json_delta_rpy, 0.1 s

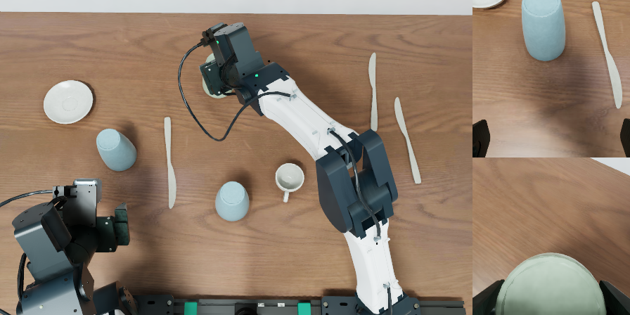R 525 68 114, 61 36 -71, 51 -86 0, 64. L 186 281 160, 68 0 -73, 1 -100 0, 90. Camera 28 35 899, 34 -1 -94, 0 -100 1

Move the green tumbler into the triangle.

{"right": {"position": {"x": 0.4, "y": 0.1, "z": 0.1}, "rotation": {"roll": 0.1, "pitch": -0.3, "yaw": 0.0}, "grip": 0.62}, "left": {"grip": 0.99}}
